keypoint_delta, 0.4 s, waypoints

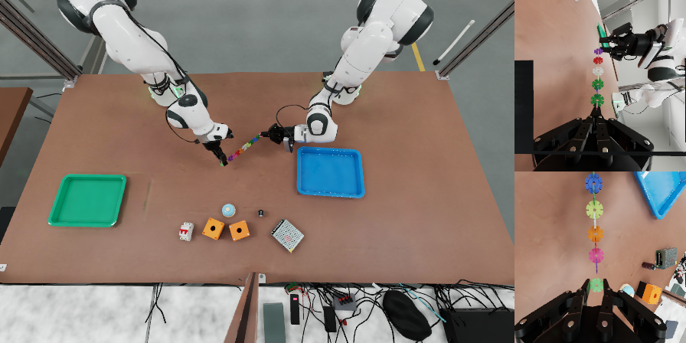R -176 927 385, 25 92 -31, 60 -40 -70, 31. L 19 937 537, -94 30 17, -24 -92 29, 2. Camera 1043, -1 94 34, 100 1 0

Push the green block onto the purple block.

R506501503518487479481512522 L500500500501504499499496502
